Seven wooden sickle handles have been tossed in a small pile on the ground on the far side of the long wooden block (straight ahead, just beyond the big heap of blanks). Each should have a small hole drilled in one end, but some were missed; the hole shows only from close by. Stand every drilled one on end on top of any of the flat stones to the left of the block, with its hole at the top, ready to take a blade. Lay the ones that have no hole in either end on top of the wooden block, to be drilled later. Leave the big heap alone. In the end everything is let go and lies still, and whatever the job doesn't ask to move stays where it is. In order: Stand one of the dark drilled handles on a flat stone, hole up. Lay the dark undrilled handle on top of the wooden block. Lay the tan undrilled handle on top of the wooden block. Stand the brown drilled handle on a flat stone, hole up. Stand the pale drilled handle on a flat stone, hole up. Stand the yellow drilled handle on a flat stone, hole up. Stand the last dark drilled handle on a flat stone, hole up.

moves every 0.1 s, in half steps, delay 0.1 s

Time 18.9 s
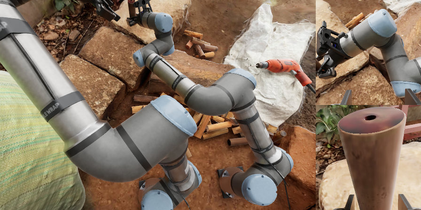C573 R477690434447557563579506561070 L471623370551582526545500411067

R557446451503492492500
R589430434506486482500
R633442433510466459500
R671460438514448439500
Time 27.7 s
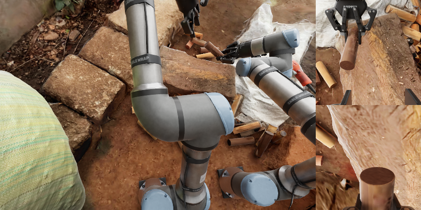C573 R594684371441577524461498408037 L557649375548585481463500407067

R452454453 L569546495
R469468473 L545528494
R481478484 L526514497
R491486491 L514506497
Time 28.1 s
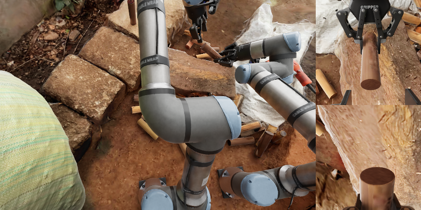C573 R588679366440576524462499408037 L565654375549585480462500408067

R496492496 L508502499
R498494498 L504500498
R498496498
R500496498
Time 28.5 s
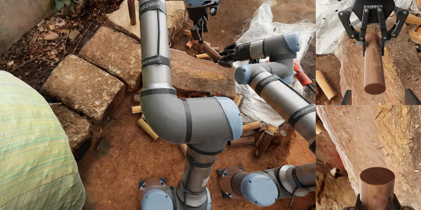C573 R588679366440576524462500408037 L566655375549585480462500408067

R500496498
R500496498 L502496498
R500496500 L502496498
R500496500
R500496500
R500496500
R500496500
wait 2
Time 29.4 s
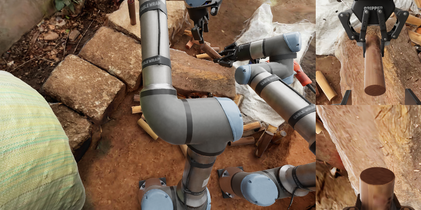C573 R588679366440576525462500408037 L566654374549585480462500408067

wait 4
R515512491496502498490 L485484505
R530522485494506497490 L473468507
R541544474479524490490 L435442510500494502500
R548562464466542483490 L401426510500488502500
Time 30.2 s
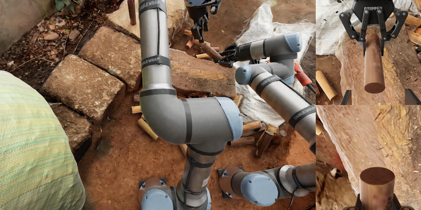C573 R590680365441577525460499408037 L564651375549585480462501408067

R542564458452564475490 L361422504500468504500
R533562453445578468490 L331422499501452506500
R527550450443592464490 L310430493502428504500
R525540448445598462490 L296432488504410502500
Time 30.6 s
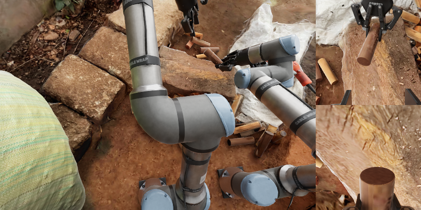C573 R594687360456587522436487424037 L547642376549586487475500403067

R527528446452602461490 L292436488502402496500
R530520445460600460490 L288436487503398492500
R534518445467594463490 L288436487503408488500
R535518447475586465490 L288436487501420486500
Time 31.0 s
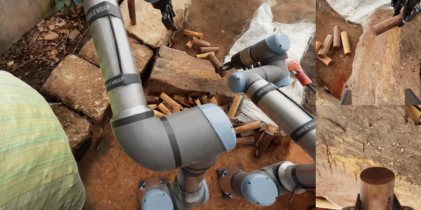C573 R597691353480597516409488460037 L522635375551585509516501401067

R535528453483572470490 L290440485501438488500
R534540459486558475490 L291444483501454490500
R525542470492540483490 L305452483501468492500
R518542480495526487490 L317456482501480494500
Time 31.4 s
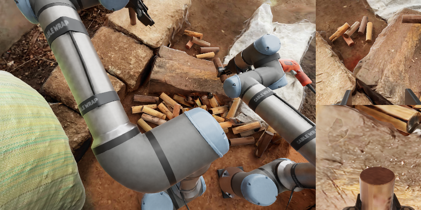C573 R601694348496599513401497488037 L497627373551583523540500408067

R511532487497514494490 L343470485500488496500
R507524493498508496490 L363478485500494498500
R502516496 L393484487
R502510498 L417490490
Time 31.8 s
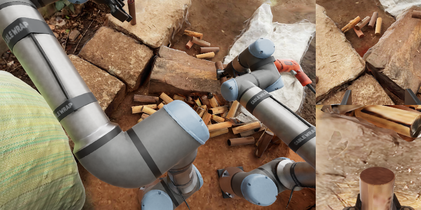C573 R603697347499599512400500494037 L478623371551582525544500410067

R500506498 L444494493
R500504498 L466498497
R500504498 L480500498
R500504498 L490502501
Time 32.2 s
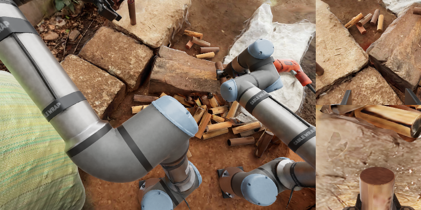C573 R603698347499599512400500495037 L472622370551582525545500410067

R500504498 L494502501
L496502502
L498502500
L498504500
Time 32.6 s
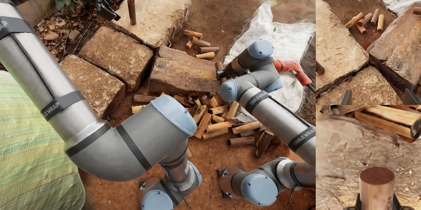C573 R603698346500599512400500495037 L472622370551582525545500410067

hold
hold
hold
hold
hold
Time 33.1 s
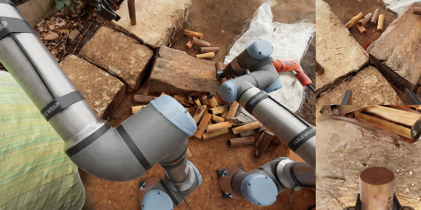C573 R603698346500599512400500495037 L471623370551582525545500410067

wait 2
R502500502
R502502502502500500490
R500504502
R500508500504500500490
R502510500
R500510498
R500508500
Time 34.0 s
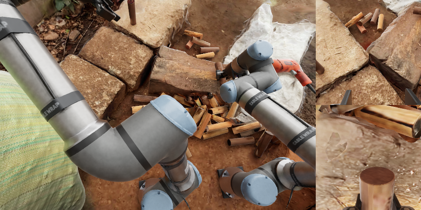C573 R603699347499599513400500495037 L471623370551582525545500410067

R500508500
R500508500
R500510498
R500510498
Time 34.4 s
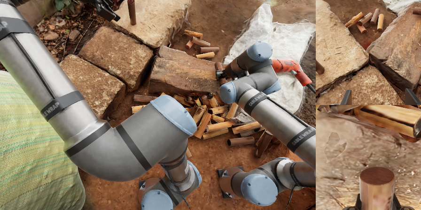C573 R603700347499599514400500495037 L471623370551582525545500410067

R500510498
R500508498
R500508500
R500508500
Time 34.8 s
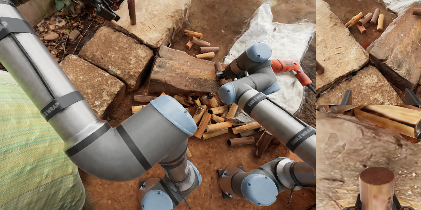C573 R603701347499599514400500495037 L471623370551582525545500410067

R500508500
R500508500
R500510498
R500510498
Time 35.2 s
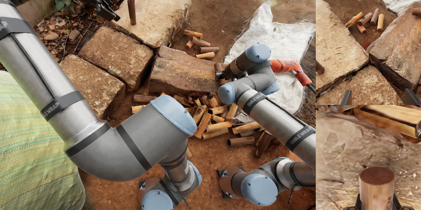C573 R603702347499599514400500495037 L471623370551582525545500410067

R500510498
R500508498
R500500500
hold
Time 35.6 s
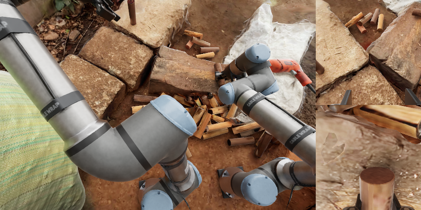C573 R603702347499599514400500495037 L471623370551582525545500410067

hold
hold
hold
hold
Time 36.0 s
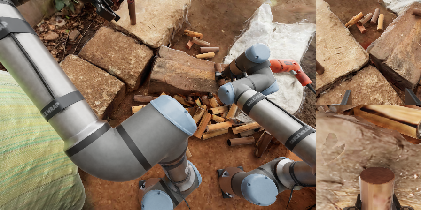C573 R603702347499599514400500495037 L471623370551582525545500410067

hold
hold
R500500500500500500519
R500498498500500500520
R500498498500500500520
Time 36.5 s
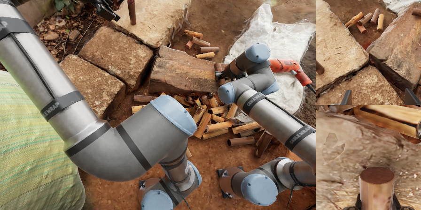C573 R603702347499599513400500495037 L471623370551582525545500410067

R500498498500500500520
R500476496502500500516
R501456494
R507424511500510504500
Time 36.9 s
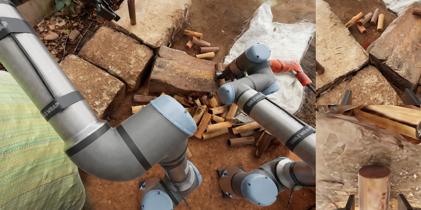C573 R603701346500599514400500495056 L471623370551582525545500410067

R511398527497520508500
R529420577492544517500
R544450621488566525500
R557492656483582530500
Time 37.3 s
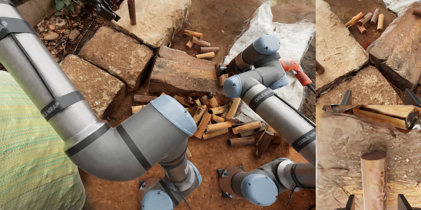C573 R605690352497599512400496506056 L471623370551582525545500410067

R565526677481590532500
R570548688477594532500
R572562692475596532500
R574572692471596531500
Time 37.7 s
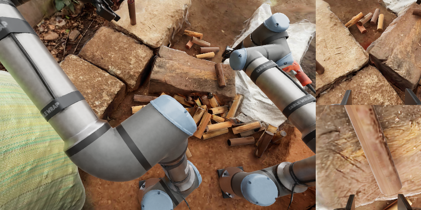C573 R613694376486599506414484548056 L471623370551582525545500410067

R574578690469596529500
R574582690465596529500
R574586688463594527500
R573588682463590525500
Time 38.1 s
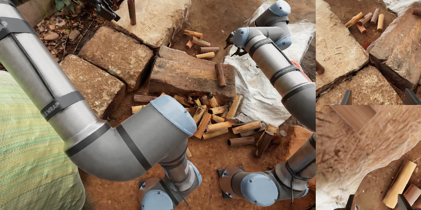C573 R620702397476597501438484577056 L471623370551582525545500410067

R571590676462586522500
R561590659464576519500
R554592642468568517500
R537590612475552512500
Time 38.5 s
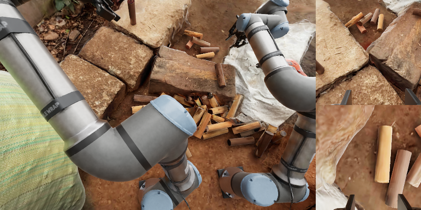C573 R628712418468595497469493595056 L471623370551582525545500410067

R526588587481538508500
R513574556487524505500
R503562534492514503500
R498544518496508502500
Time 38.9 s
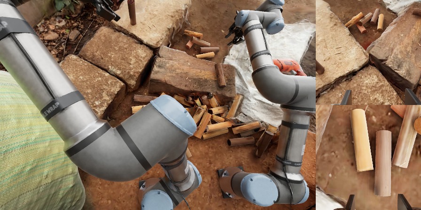C573 R631721428464593495484499599056 L471623370551582525545500410067

R497530508
R498518504
R500512502
R500508500
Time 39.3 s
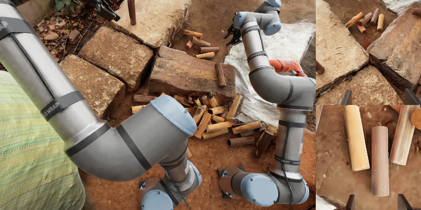C573 R631724429464593495486500599056 L471623370551582525545500410067

R500508500
R500506500
R500506500
R500506500
R500506500
R500506500
R500506500
R500504500
R500504500
R500504498
R500504498
R498504498
R500504500
hold
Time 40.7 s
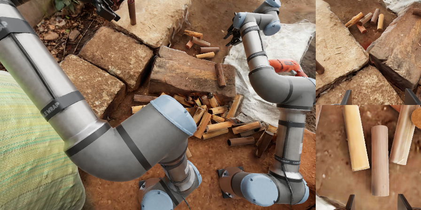C573 R631724429464593495486500599056 L471623370551582525545500410067

hold
hold
hold
R500504498
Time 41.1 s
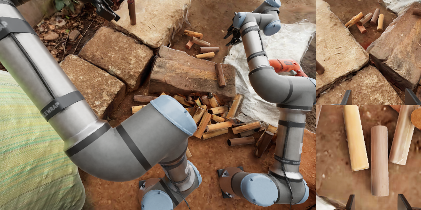C573 R631724429463593495486500599056 L471623370551582525545500410067

R500504498
hold
hold
hold
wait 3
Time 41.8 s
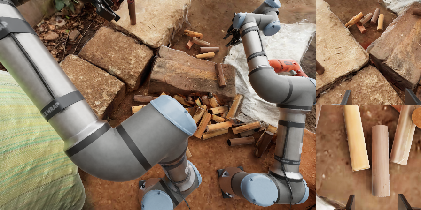C573 R631725429463593495486500599056 L471623370551582525545500410067

hold
hold
hold
hold
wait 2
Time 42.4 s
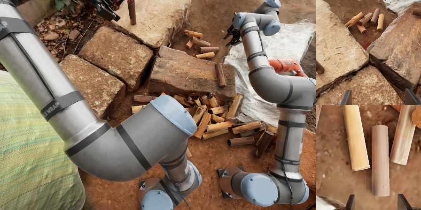C573 R631725429463593495486500599056 L471623370551582525545500410067

hold
R493518505
R489534511
R476570516
R466604519
R458620514
R455628510
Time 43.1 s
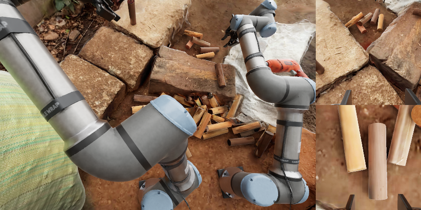C573 R628732431463593495486500599056 L471623370551582525545500410067

R456618502
R460608496
R468588495
R475570493
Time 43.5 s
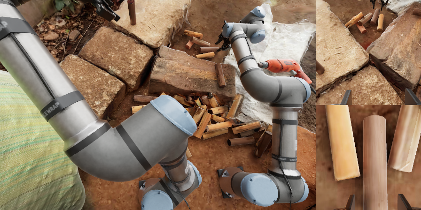C573 R623745432463593495486499599056 L471623370551582525545500410067

R482550494
R488534495
R492522497
R496516498
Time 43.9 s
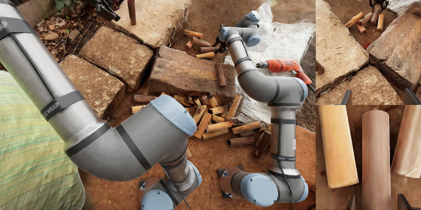C573 R622750431463593495486499599056 L471623370551582525545500410067

R498510498498500498460
R498506498498500498460
R500502498500500498460
hold
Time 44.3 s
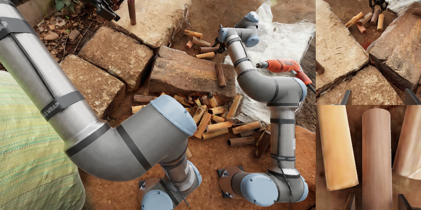C573 R621751431464593495486500599042 L471623370551582525545500410067

R500502498500500500460
R500500500500500500465
R500500500498500500465
R500500500498500500465
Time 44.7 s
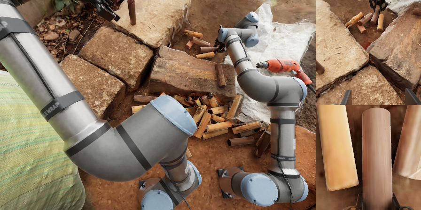C573 R621751431464593495486500599035 L471623370551582525545500410067

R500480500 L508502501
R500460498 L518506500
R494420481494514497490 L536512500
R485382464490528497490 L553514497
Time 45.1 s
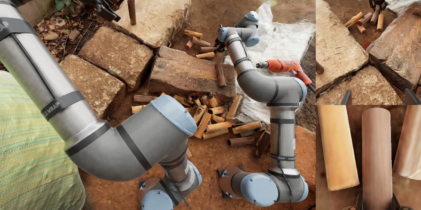C573 R621749431464593494486501599035 L472624370552582525545499410067

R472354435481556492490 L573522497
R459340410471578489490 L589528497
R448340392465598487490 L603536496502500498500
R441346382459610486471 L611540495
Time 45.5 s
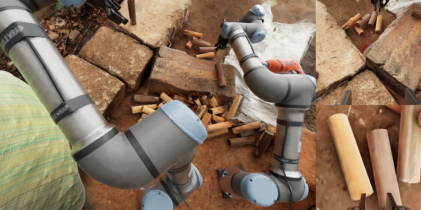C573 R617731423466594494511510599022 L481627370551582525545499410067

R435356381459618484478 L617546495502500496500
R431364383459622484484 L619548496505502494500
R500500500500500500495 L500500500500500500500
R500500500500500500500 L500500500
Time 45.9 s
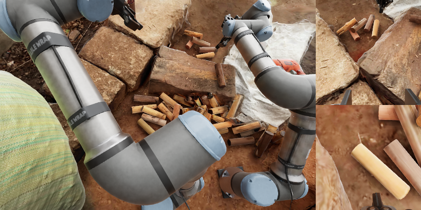C573 R610715410469595494555523580000 L494633370553581526544499410067

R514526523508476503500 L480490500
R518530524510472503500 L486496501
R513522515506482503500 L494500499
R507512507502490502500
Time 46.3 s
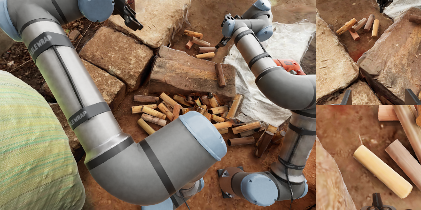C573 R611717412469595494548521585000 L492631370552581525545499410067

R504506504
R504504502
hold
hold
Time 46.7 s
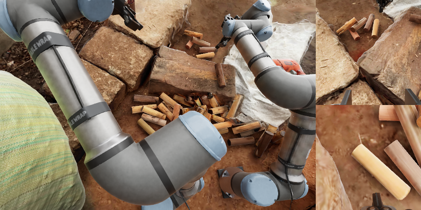C573 R611718412468595494546521586000 L491632370552582525545499410067

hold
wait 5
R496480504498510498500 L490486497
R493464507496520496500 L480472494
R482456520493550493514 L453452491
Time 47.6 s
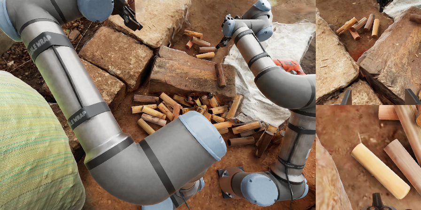C573 R612718412468595494548522585000 L491631369552582525545499410067

R473450531489574491507 L429436491
R466458543485600488512 L410436493
R461466552483618488512 L400438496
R456476556481628490506 L405462501
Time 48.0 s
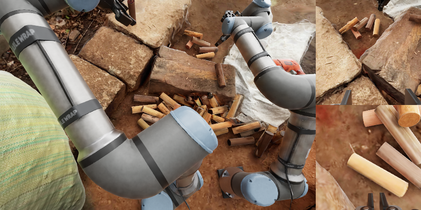C573 R609713416471596498573523564008 L482624369552582525545500410067

R454484558483634492509 L417482506500498502500
R452494558482638494512 L437500510
R452500558484638496512 L455512512
R452502558486640501513 L471512509
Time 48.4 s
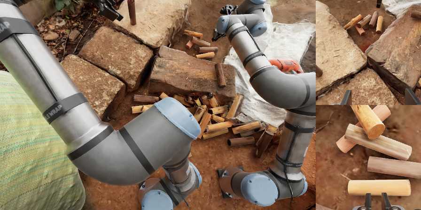C573 R603711423476597506597523513018 L473622369551582526545500411067

R450502559488640503511 L483510506
R450504559491640505513 L492506503
R450504559491640507511 L496502502
R450506559493640509512
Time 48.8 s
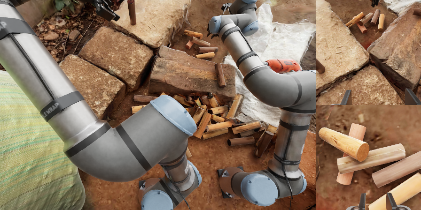C573 R598712430481597514587523456029 L471623370551582526545500411067

R450506559495640512511
R448506561496640516512
R448508561500640518511
R448510563502638520512
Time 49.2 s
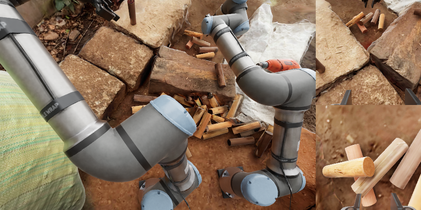C573 R592712437487597521546525415040 L471623370551582526545500411067

R448512563504636522511
R450516559504624522510
R454520558504614522509
R461528552504596520507
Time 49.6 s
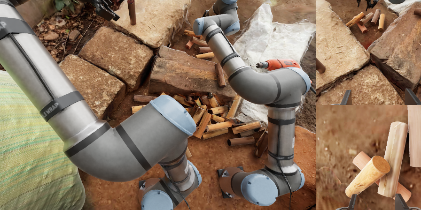C573 R586714445492596528492527404051 L471623370551582526545500411067

R465534551504582519506
R474538542505560513500
R479538532503542508500
R486530521504526504500
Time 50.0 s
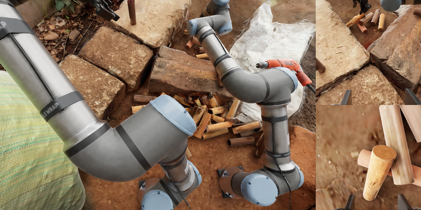C573 R582718451495595532461527412057 L471623370551582526545500411067

R491520513502514502500
R495510508502506502500
R498504504
hold
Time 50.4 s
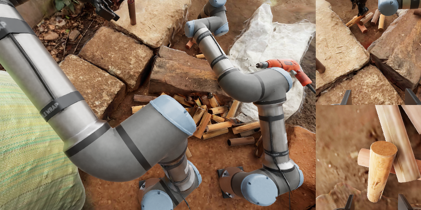C573 R581721452496595532455528415057 L471623370551582526545500411067

hold
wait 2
R494518503
R487534507
R483558514500510498500
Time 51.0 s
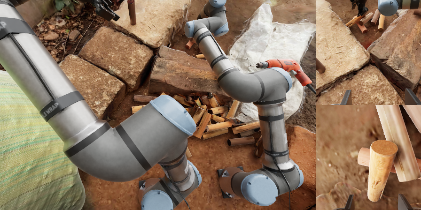C573 R581722452496594533455527415057 L471623370551582526545500411067

R476576522500516498500
R479592528500516498500
R485602533500512498500
R489598533500508500500
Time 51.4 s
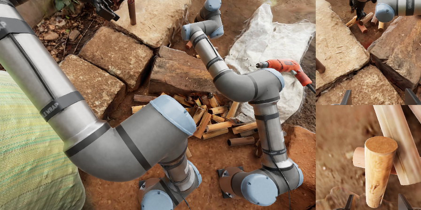C573 R579733456498594533451528418057 L471623370551582526545500411067

R493592531
R495574526
R498558520
R499538512
